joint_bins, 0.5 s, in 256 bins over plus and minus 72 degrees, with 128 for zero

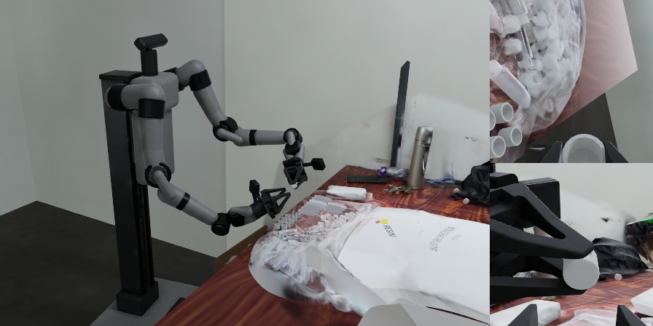R joints -5 15 -31 -62 38 -56 -34, 525 -53 104, 70 57 43, 66 -75 -7, 35. L joints -19 0 1 -78 38 74 -40, 551 -28 129, 21 -94 -25, -28 -31 91, 18. Camera 942 -1664 821, -31 89 -34, 94 33 0

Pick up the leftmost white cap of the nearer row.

128 127 129 129 128 128 127 101 128 128 128 128 129 129 129 37
